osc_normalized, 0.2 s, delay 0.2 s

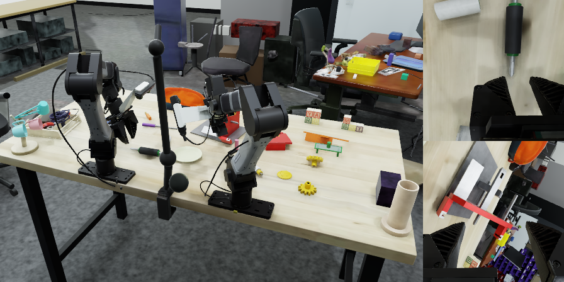R 297 -47 152, 77 37 -52, 35 44 83, 93. L 159 242 67, 2 -36 -93, -100 -8 1, 38. Camera -879 -484 740, 81 31 -49, 36 -93 0

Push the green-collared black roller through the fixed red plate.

[0.000, 0.000, 0.000, 0.000, 0.000, 0.000, -1.00, 0.002, -0.023, -0.119, 0.003, -0.002, 0.000, 0.20]
